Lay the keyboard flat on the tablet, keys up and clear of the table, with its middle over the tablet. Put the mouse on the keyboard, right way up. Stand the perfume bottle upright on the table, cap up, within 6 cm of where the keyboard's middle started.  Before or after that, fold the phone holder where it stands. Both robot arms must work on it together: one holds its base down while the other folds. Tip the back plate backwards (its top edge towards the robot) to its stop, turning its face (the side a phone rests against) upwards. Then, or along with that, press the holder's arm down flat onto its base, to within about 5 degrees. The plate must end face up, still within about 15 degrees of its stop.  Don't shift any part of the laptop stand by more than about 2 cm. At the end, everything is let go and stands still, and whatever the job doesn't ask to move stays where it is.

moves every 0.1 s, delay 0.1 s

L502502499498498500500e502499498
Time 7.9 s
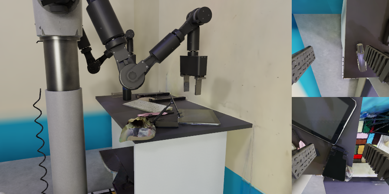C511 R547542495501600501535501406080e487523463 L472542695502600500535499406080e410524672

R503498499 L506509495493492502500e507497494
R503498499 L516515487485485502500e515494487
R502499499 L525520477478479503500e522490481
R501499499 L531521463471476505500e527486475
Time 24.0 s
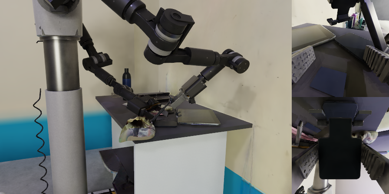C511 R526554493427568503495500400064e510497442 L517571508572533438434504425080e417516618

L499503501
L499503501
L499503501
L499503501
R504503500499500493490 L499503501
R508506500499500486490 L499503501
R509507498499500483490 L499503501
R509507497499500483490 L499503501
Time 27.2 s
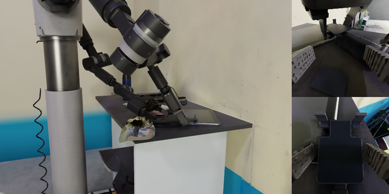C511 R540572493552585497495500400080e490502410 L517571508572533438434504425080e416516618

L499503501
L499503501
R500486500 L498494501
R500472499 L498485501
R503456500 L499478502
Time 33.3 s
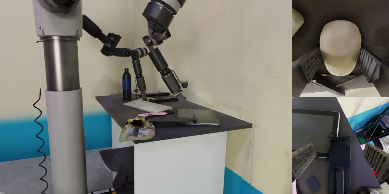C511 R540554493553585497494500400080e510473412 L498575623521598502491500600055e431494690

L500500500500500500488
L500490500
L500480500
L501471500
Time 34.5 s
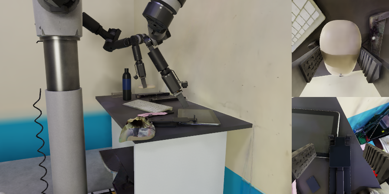C511 R540554493553585497494500400080e510473412 L498554623521598502491500600055e435487692

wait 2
L501504490e505501491
L502511463501502500490e515503469
L502518433503503500490e526504443
L501518411503504498490e529502424
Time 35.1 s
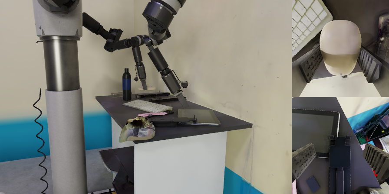C511 R540554493553585497494500400080e510473412 L499558610521598504492497600055e439487681

L498514405503506496490e525498419
L496507417503506495490e518495428
L496502445502504496490e510495451
L498500475e504497478
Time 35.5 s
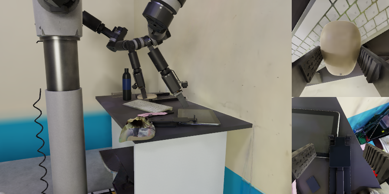C511 R540554493553585497494500400080e510473412 L498563581527596507498494600055e447487658

L499499494
hold
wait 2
L500506499
L499512498
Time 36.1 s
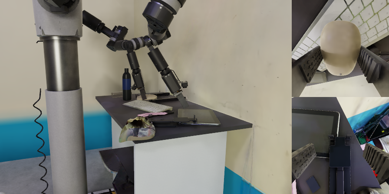C511 R540554493553585497494500400080e510473412 L498563578528596507498493600055e447486653

L498515498
L498509498
L499507499e494512497
L500508499e493513497
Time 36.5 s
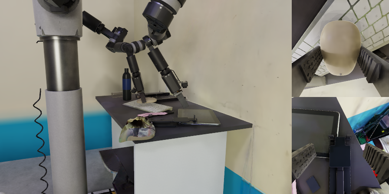C511 R540554493553585497494500400080e510473412 L498567577528596507498493600055e446488652

L498512499
L499512500
L499507500500500500527
L499503500500500500527
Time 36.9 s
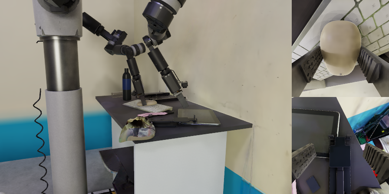C511 R540554493553585497494500400080e510473412 L498571577528596507498493600066e444492651

L500501500500500500515
hold
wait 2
L499491500
L500483500
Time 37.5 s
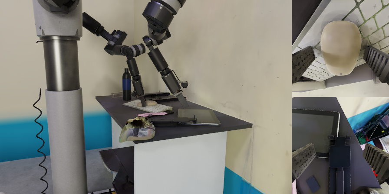C511 R540554493553585497494500400080e510473412 L497571577528596507498493600081e445491651

L501475499
L501471500
L502464500
L502459500e505491502
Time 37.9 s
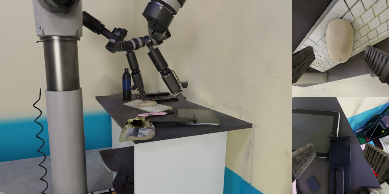C511 R540554493553585497494500400080e510473412 L497561577528596507498493600081e446488652

L503474500e501498500
L501493499
hold
hold
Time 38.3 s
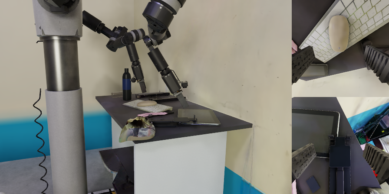C511 R540554493553585497494500400080e510473412 L498552577528596507498494600081e447487653

hold
L498503501497498500500e497505505
L492509504490491501500e487519518
L484515509482483502500e473536533
L478519518477476502500e459547545
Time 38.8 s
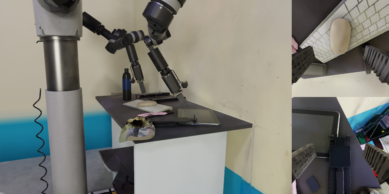C511 R540554493553585497494500400080e510473412 L495554577527596499489504599081e443492658

L475519527476472502500e446550551
L474516534477471502500e439547551
L475512537480473502500e438538547
L478508534485479501500e446527538
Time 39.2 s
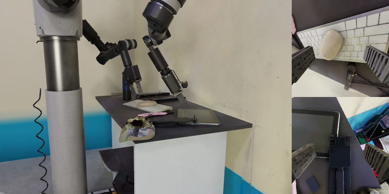C511 R540554493553585497494500400080e510473412 L487559587531592477452536580081e424509676

L485505524491487500500e464515525
L492504512497495501500e484506511
L497502504
hold
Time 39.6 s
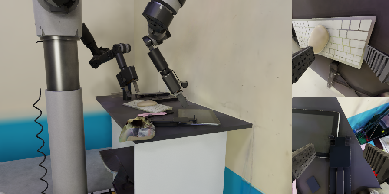C511 R540554493553585497494500400080e510473412 L482561595535590472439544566081e411516686

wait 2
L499501506500500498500e495500506
L497502516502499494500e488499517
L495503520503499494500e487498519
L496502511501500497500e492498511
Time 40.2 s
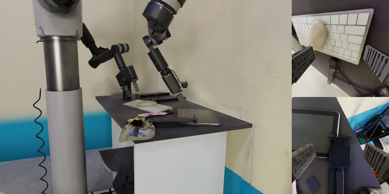C511 R540554493553585497494500400080e510473412 L482561598540588474442546567081e409516688

L499501504
hold
hold
hold
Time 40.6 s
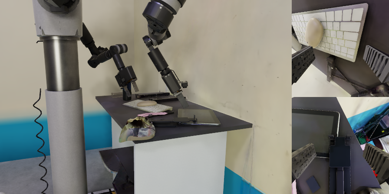C511 R540554493553585497494500400080e510473412 L481561600541587474442547567081e407515691

R501501501e500501500
R502502505499498501500e500504503
R503504511498496503500e502508508
R505506517497495505500e503512514
R505508523497494507500e503516519
R504509529497493508500e503519523
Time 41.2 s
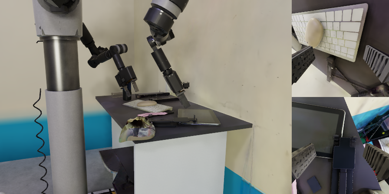C511 R542555498548588497501495400080e511477416 L481561600541587474442547567081e407515691

R503510533498491510500e502522526
R501510537499490512500e501524528
R498510540499489513500e499526532
R494510544501488514500e498527534
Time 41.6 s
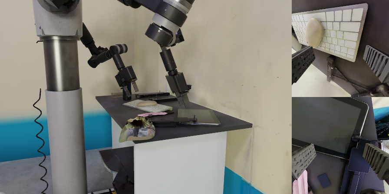C511 R543559511534594499517493402080e511486426 L481561600541587474442547567081e407515691

R490510546503487515500e496527534
R487508546505486516500e494526535
R485506546507486517500e492525535
R483504545508486516500e490524534
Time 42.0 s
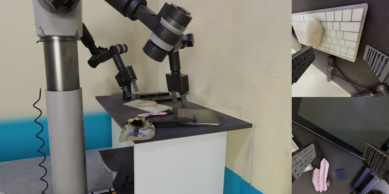C511 R539563529512599508539503408080e510496440 L481561600541587474442547567081e407515691

R481503544510487515500e489522533
R481501543511488515500e489520531
R482499538512489514500e489518529
R482497535512490512500e489516525
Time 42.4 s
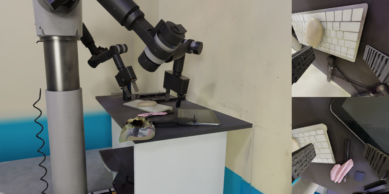C511 R532563546487597522554526420080e505504453 L481561600541587474442547567081e407515691

R484497529511491510500e490513522
R487497524509493508500e491510518
R491498517507496506500e493507513
R494499510504498503500e496504507
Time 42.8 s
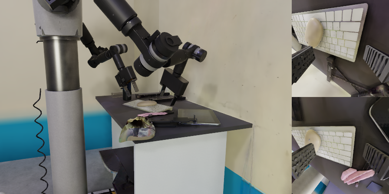C511 R526562557471590533558544432080e502509461 L481561600541587474442547567081e407515691

R497500504e498502502
hold
hold
hold
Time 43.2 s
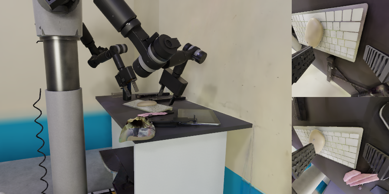C511 R525562559469589535558547433080e501510463 L481561600541587474442547567081e407515691

hold
R500504499 L499505498
R500508499 L499511497
R500510498 L498513495
R500511499 L498513497
R500512500 L498512499e502497503
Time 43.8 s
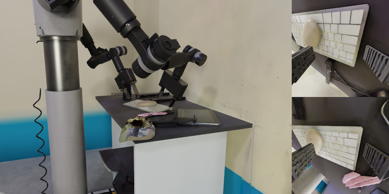C511 R525565559469588535558547434080e500511462 L481565599541587474442547567081e406516690

R499511500 L499512500e504495504
R499511499 L501511501
R496506503 L504506497
R493502507 L506502493
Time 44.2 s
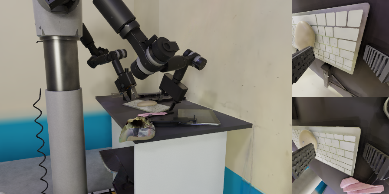C511 R524569559469588535558547433080e499512463 L481570599541587474442547567081e406516691

R495500506 L504500494
R496499504 L503499496e509495499
R496498503 L504498497e510494500
R496497503 L505495496
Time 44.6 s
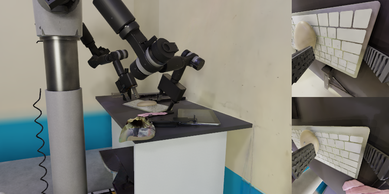C511 R523569561469589535558546433081e498512464 L482570597541588474442546567081e408515689

R497496503 L504494496
R497494503 L504493496
R497492503 L504492497
R497490503 L504488497
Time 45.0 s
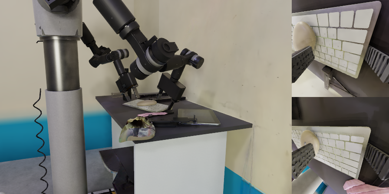C511 R523567561470589535558546433083e499512464 L482570597540588475442545568084e410514689

R497488503501500501507 L504486497e512490502
R498484502 L503482497e514488504
R499482501 L504478499
R499488502 L504485498500500499507
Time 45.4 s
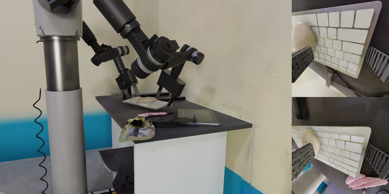C511 R522562561469589535558546433084e500511464 L482565596539589476441544568084e414511690

R499496502 L504493498
R498499501 L503496497
R497499501 L503497498
R498500501 L503497498
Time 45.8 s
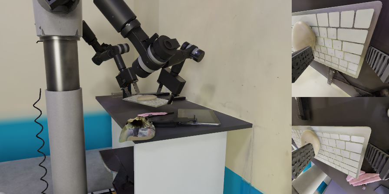C511 R523560561469589535558546433084e501510464 L482563596539589476441544568084e416510689

R498500501 L503497498
R497500502 L503497498
R498500502 L502497498
R508491492500502500500 L512489494498501499500
R519483483500503500500 L522480489498503498500
R523480480500504500500 L529476486498503498500
R522480481500504500500 L529476484498503498500
R522480481500504500500 L529476483498503498500
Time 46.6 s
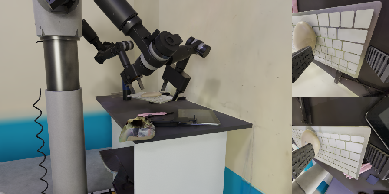C511 R529554555470588536555547431084e503507460 L490556592539588473445546569084e421507687

R523479481500504500500 L529476483498504498500e524483487
R523479481500504500500 L530475483498504498500e524483487
R522479481500504500500 L530476485499503498500
R522480482500504500500 L529476484499503499500
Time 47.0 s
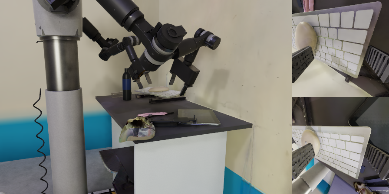C511 R538545547472588537551547428084e507503455 L501548586539587469449548572084e430501682

R522480482500504499500 L529475483498503499500
R517489486 L523485486498502498500
R512498490500502500500 L517496489499502499500
R509503492 L513501491
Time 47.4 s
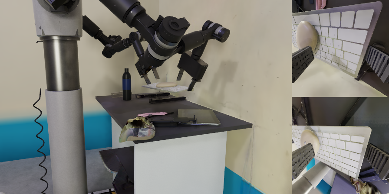C511 R547540540475589538548546425084e510499451 L512542581538586466453549573084e436497675

R509503492500501500500 L514500491498501499500
R509503492500502500500 L514500491498502499500
R509503492 L513501491
R509504492501501500500 L513501491499501499500
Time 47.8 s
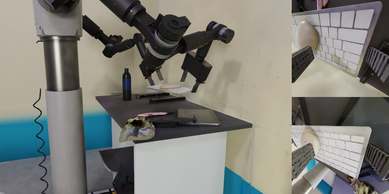C511 R550541536475589539546546424084e510499449 L516543579538586465455550574084e438496672

R509505493501502500500 L512502491
R508506492 L512502491499502499500
R508505492500501501500 L513502491
R508505493500502501500 L513503491499501500500
